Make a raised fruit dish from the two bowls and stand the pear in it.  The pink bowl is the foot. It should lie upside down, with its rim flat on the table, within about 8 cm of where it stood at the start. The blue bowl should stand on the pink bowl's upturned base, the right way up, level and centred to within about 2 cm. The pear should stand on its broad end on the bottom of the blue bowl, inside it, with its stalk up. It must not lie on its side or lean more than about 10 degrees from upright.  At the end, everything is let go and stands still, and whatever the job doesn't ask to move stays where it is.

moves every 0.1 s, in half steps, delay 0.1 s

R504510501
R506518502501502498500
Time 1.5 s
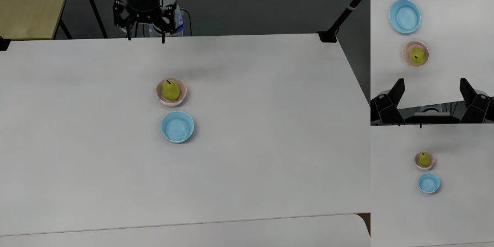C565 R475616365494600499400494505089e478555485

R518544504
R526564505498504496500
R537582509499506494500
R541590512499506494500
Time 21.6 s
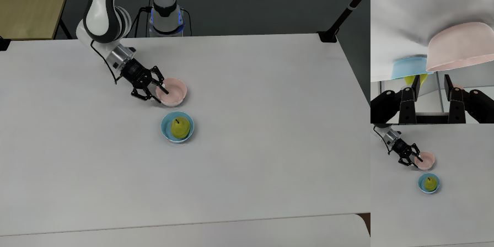C565 R484674355575547452560483578044e468562467

R506532487496494502500
R505528484496496502500
R506522482494496501489
R506518482494496501489
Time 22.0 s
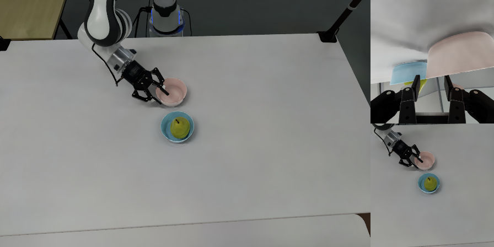C565 R484677355575547453560483578044e468563466

R505516484496494502489
R505514484496494502500
R505512484496494502500
R506512487496496502500
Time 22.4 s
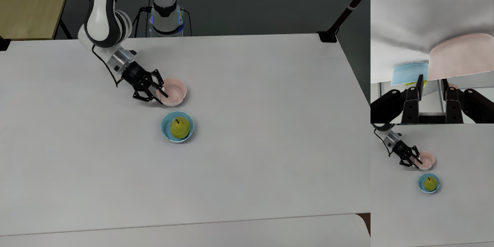C565 R484677354575547452560484578033e468563465

R505510491
R504506495
hold
R501496498
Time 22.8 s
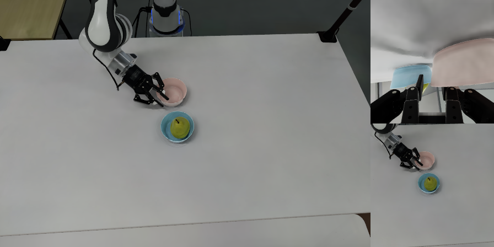C565 R485679353575547453559485580033e468565463

R502494501
R500494503501500498487
R502496504501500498487
R502496504501500498487
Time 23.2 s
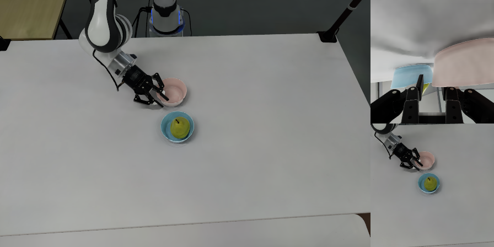C565 R485679352575547453559485580021e468565462

R502496504
R500496503
R500498503
R500498503
R500498503
R500498503
R499498504
hold
R499498504500500500480
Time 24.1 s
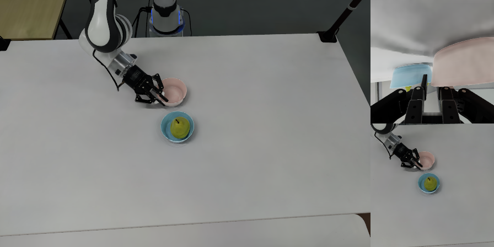C565 R485679353575546453559485580020e468565462

R499498504500500500480
R499498504500500500480
R498498503500500500494
R499498502500500500494
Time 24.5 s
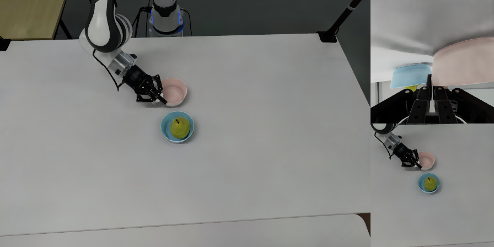C565 R485679353575546453559485580005e468565462

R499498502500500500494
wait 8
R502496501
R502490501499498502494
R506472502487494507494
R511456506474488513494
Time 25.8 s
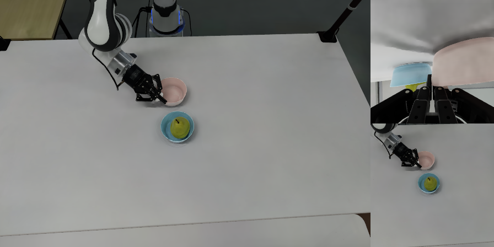C565 R485678353575546453559485580005e468564463

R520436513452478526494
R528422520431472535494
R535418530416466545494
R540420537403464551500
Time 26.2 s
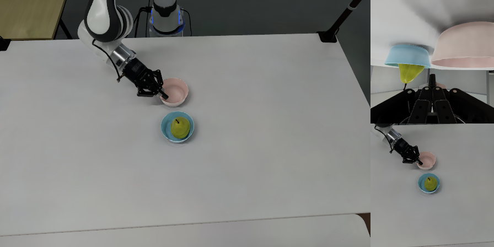C565 R488667354576542450547517586000e470560471

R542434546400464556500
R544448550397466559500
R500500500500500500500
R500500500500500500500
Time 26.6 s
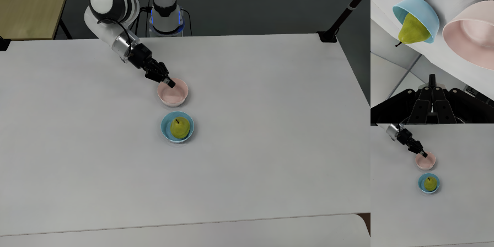C565 R494658359576536446526559576000e472556480

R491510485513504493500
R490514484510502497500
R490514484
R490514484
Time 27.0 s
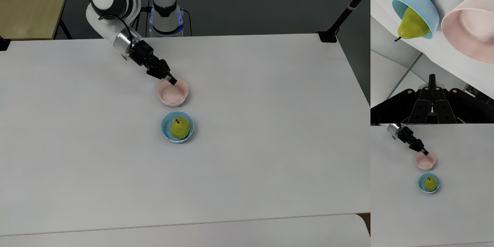C565 R494657360576535445529557577000e473556482

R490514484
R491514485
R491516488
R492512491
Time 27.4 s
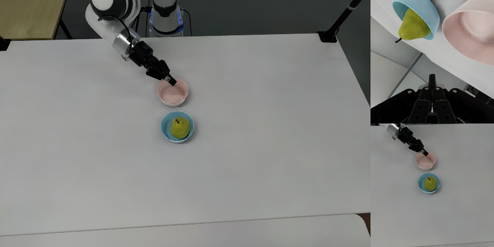C565 R494658359576536446528557577000e473556481

R497508495
hold
hold
R503496502
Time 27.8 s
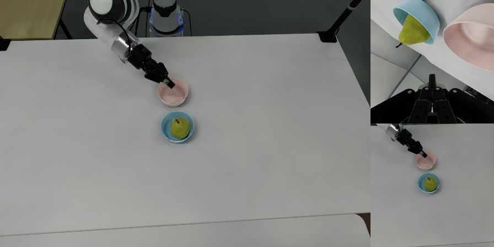C565 R493659358576537446528557578000e472557479

R503496502
R500498503
R500498503
R500498503
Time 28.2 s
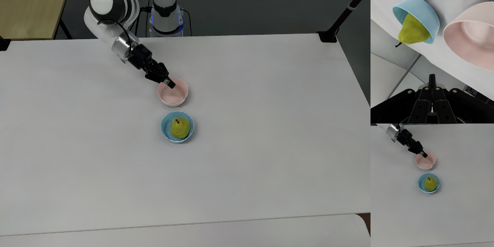C565 R493659358576537446527557578000e472557479

R500498503
R500498503
R500498503
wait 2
R499498502505504497514
R499498502509506495500
R493504499523510487510
R490508497534514483500
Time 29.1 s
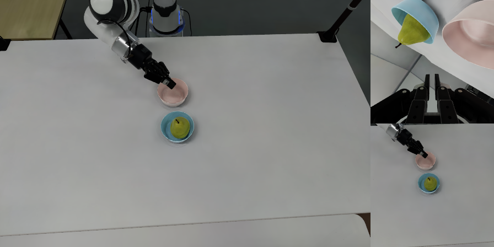C565 R493659358576537446531552580014e472557479

R481516492547520479508
R474524485555524475511
R471534479561526472522
R466544476564526471512
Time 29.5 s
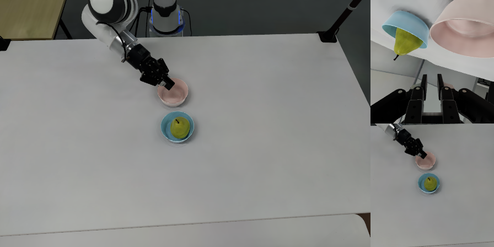C565 R491660358575541448545525586022e472557478

R467556474561524472521
R468562472555522475512
R477556474542516479510
R485548478531512484500
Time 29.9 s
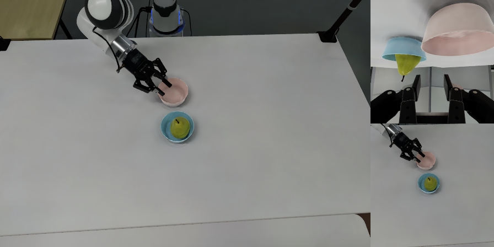C565 R487666356575546452557494582043e470559474

R491532483519506489500
R493520487511502493500
R495512491
R496508492
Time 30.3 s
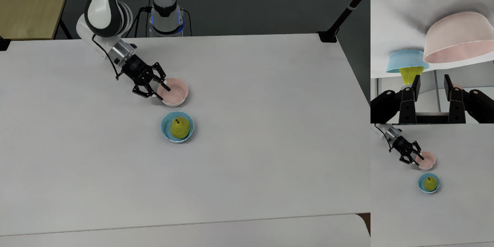C565 R486669355575547453559486579043e469560470

R496508492
R496508492
R498508493
R499508494
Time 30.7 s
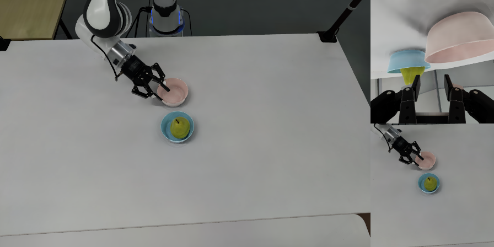C565 R485670354575546453559485579043e469561469

R502504497
R504502498
R504498501
R504498501
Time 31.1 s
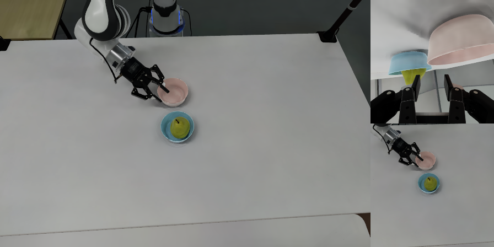C565 R485671354576546454558484580043e469561468

hold
hold
hold
hold
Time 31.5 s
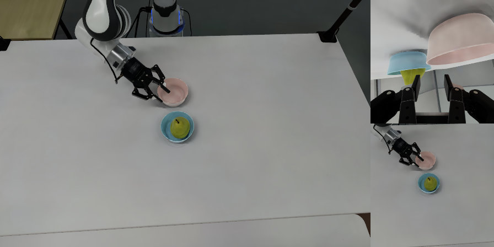C565 R486671354576546454558484580043e469562468

R499502502
R500508500
R501518498499500502500
R502528497
R502530497
R502532494
R502530491
R501528488
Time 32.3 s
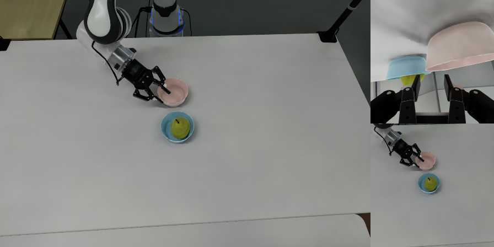C565 R486674355576547455558483580043e469562466

R501526486495502503500
R500522484495504503500
R500522484495504503500
R500516484496504502489
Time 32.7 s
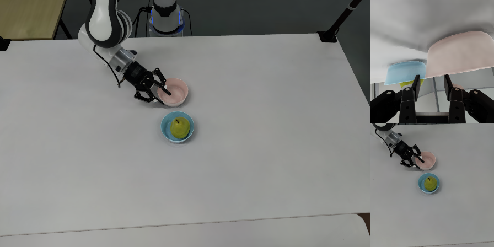C565 R486677355576547456557484581043e468563465

R500512484494504501489
R498508483494506501489
R498508483494506501500
R498506486494506501500
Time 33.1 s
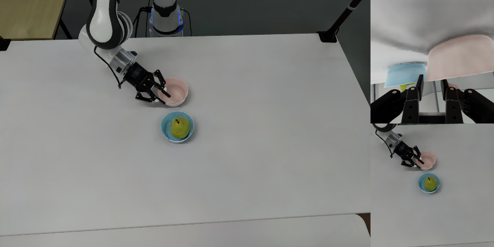C565 R487678355576547456557484581032e468564464

R498506486494504501500
R499508489
R501506493
R502504494
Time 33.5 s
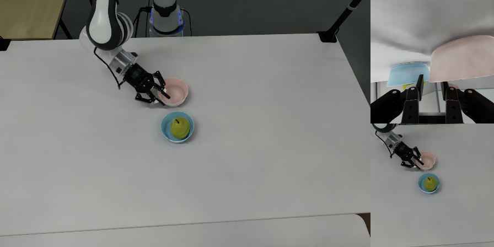C565 R486678353575547454558486580032e468564463

R502500497
hold
R500498500500500500487
R499498502500500500487
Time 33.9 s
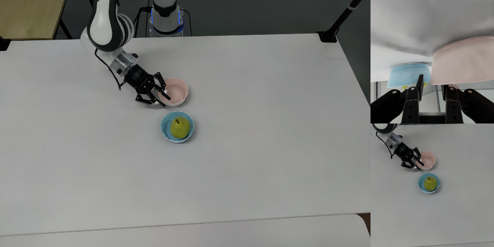C565 R487679353575547453558486580032e468564463

R499498502500500500488
hold
hold
hold
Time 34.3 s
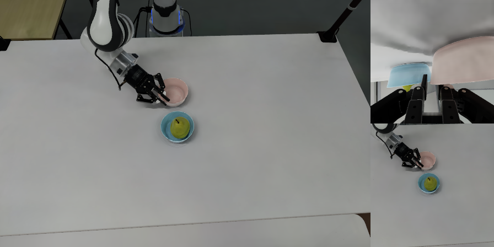C565 R487679353575547453558486580020e468564463

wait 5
R499498502500500500480
R499498502500500500480
R499498502500500500480
R499498502500500500495
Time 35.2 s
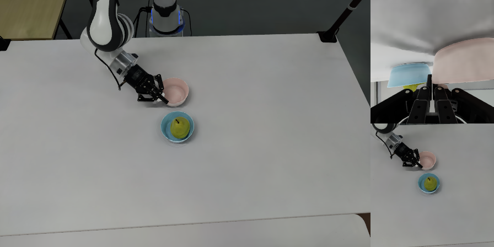C565 R486679353575547453558486580005e468564463

R500498503500500500495
R502498501500500500495
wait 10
R500494503
R500488503
R502470504495498503495
R503454505491496505495
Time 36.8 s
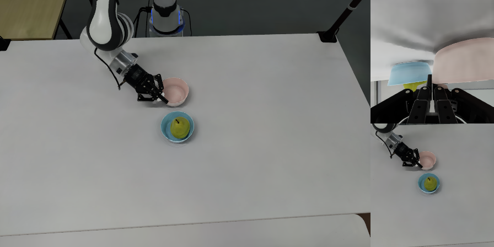C565 R486677352575546453558487580005e468564464

R513436510470486515495
R520426516455478525495
R530424526434470535495
R535422533421466542495
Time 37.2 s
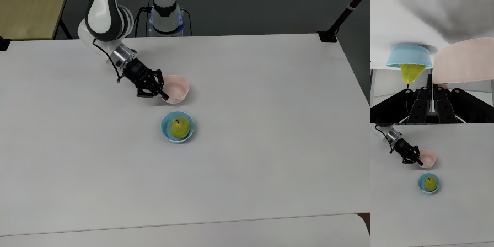C565 R488668352575544451553504585005e470561469

R537428540413466546495
R539434544409466551495
R543446549408468552495
R543456552407468554495
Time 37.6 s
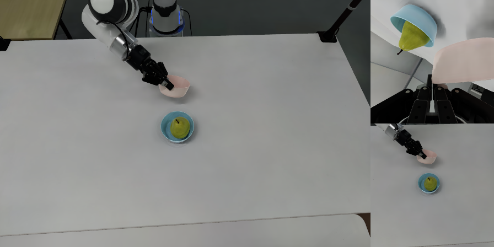C565 R493657357575539446527557577005e473556481

R543470555408470555495
R542478556407472556495
R539488557407474559495
R538496555407476559495
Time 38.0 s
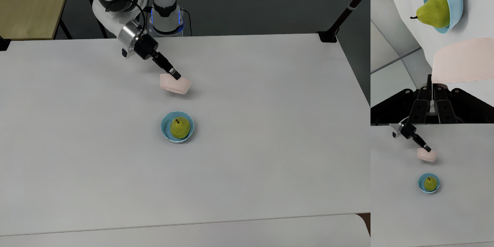C565 R498653364574533441499588548004e475554489

R534506550408478562495
R534516547408480562495
R531530542408480562495
R530540536409480563495
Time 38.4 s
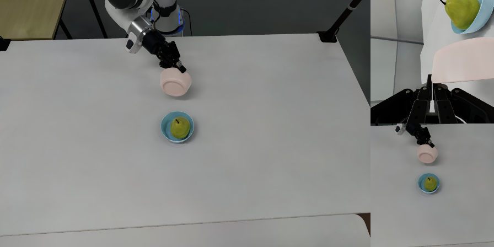C565 R503657373571527435462592497004e477553494

R525552527408482565495
R521562519408484565495
R517572508415486563495
R513582500420488559495
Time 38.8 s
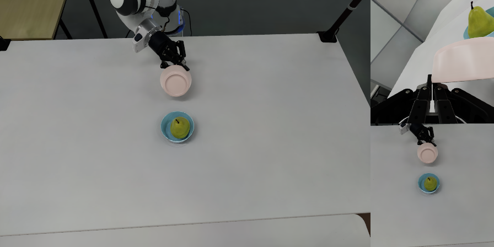C565 R506664379569520431437564456004e476554491

R507574491438492546495
R500566484453494534495
R495546481470498519495
R490528477480500509495
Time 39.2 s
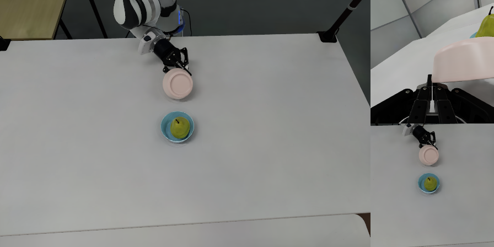C565 R509674380569517429429539441004e475556482

R489512476488502503495
R489502476490502503495
R490498477492502501495
R489498479493502499495
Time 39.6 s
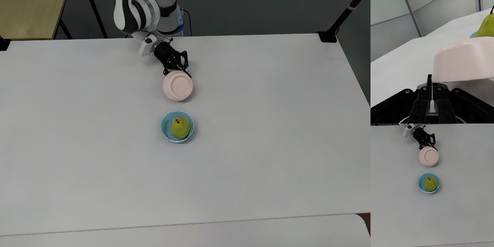C565 R509677380569516429429534439004e474557477

R491498480493502499495
R492502484
R496504489
R501504493
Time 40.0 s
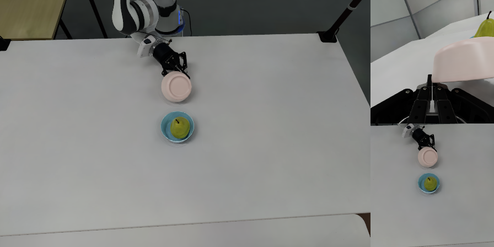C565 R507676378568514428428532439004e473558476

R502502497
hold
R504498501
R503498502
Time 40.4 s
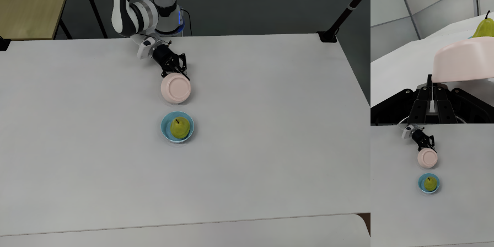C565 R507677377568514428428532438004e473558474

R503498502
R503498502
hold
hold
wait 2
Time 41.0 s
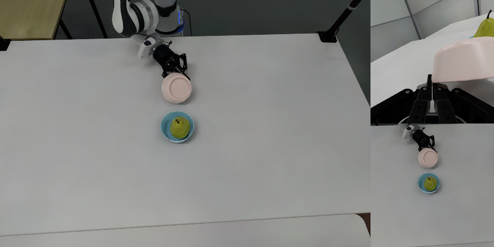C565 R507677377568514428428532438004e473558474

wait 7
R500498503500500500514
hold
hold
R499498502502500501490
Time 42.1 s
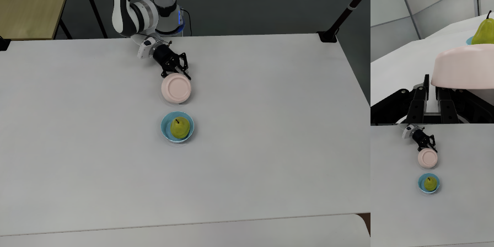C565 R507676377568514428428532438018e473558474

R499500502502500501486
R500500500502500501486
hold
hold
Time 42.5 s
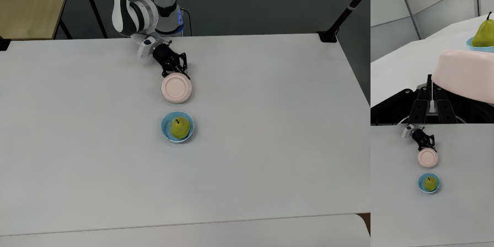C565 R507676378568514428428532438005e473558475

hold
hold
hold
hold
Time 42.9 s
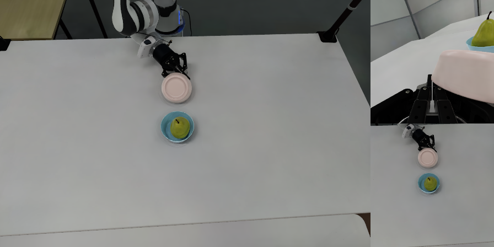C565 R507676378568514428428532438004e473558475

hold
R500502500501500498514
R500504500503500500509
R495512503508500509516
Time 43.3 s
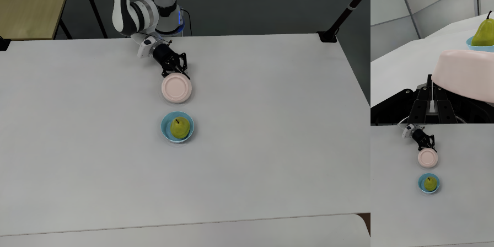C565 R507676378568515428428532439010e473558476

R489518507512500517500
R486522512519500525507
R483522515522498530500
R481518518522498533500
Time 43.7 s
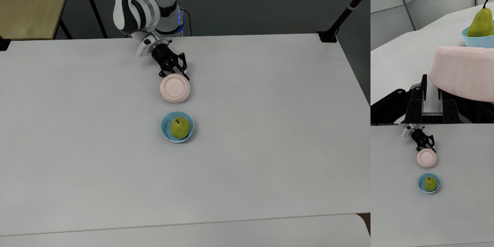C565 R504681379564529429423530443021e475556479

R481514521522496533500
R477508525521494532500
R475504529522492530500
R471502533519492528500
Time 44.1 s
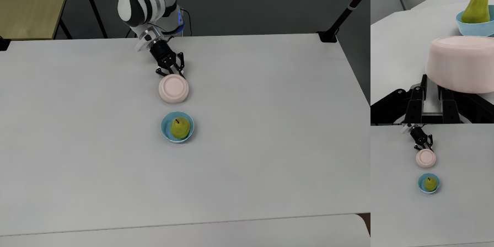C565 R500684382557548433419523447021e477554487

R469500536517494524500
R469498542514494521500
R473500547512494517500
R482500542509492512500
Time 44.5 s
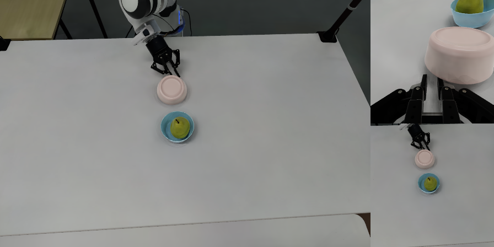C565 R495684386552558437416519449021e478553493

R487494538509492512500
R488492534509494512500
R491488531509494512500
R495488529509494512500
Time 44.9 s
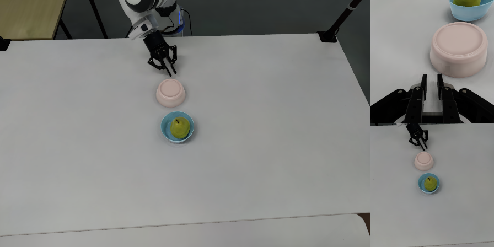C565 R491683390548564440415516449021e478553500

R499490524507492511500
R499488524509492512500
R496486525510492513500
R498490522508494509500
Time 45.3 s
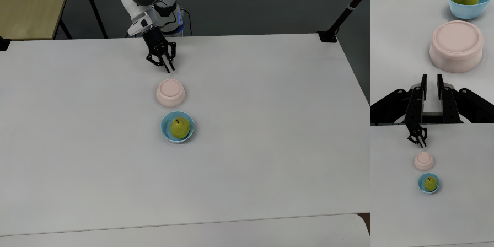C565 R489681393545569443415513450021e479552505

R505494517505494507500
R506502515503494505500
R506506512503492502500
R507508511503492502500
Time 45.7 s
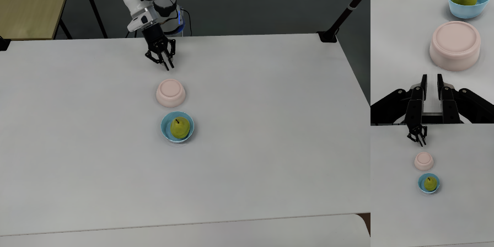C565 R489679394543570443414512450021e480552508

R505508509503492502500
R505506507502494501500
R505504504
R503502502
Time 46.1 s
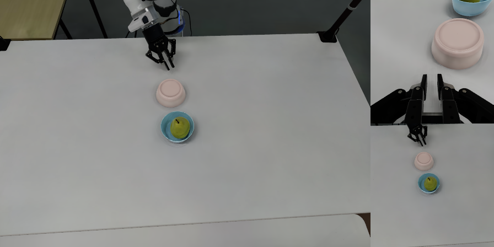C565 R489680395544571445415512448021e480553509

hold
hold
hold
hold
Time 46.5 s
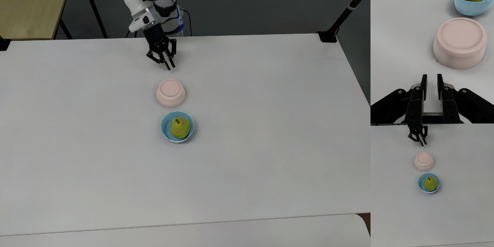C565 R490680395544571445416512447021e480553509

hold
hold
hold
hold
